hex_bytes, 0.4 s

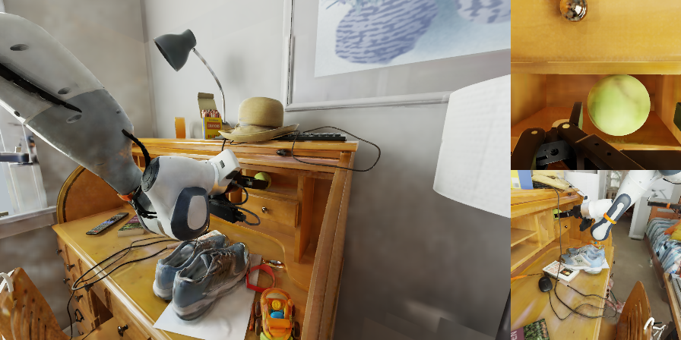R 7 156 587, 62 24 75, -77 0 63, 87. Camera 437, 0 19 98, 100 -1 0

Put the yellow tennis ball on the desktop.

8017F984E7F9801807002
